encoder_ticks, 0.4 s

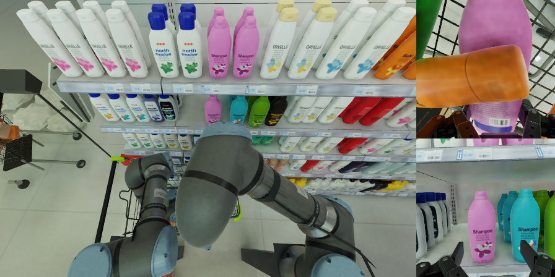R joints -17 -146 -124 90 17 1, 498 -8 116, 100 0 0, 0 -100 -2, 88. L joints -74 -210 -85 6 83 -16, 250 205 -686, -28 -21 -94, 54 -84 2, 70. Camera 68 2 755, 52 4 -85, 4 -100 -2
1854,392,632,3068,2245,2059,88,1211,-340,1084,2111,2994,1870,70

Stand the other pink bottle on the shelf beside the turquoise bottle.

1854,392,632,3068,2245,2059,88,1186,-334,1084,2109,3002,1898,30
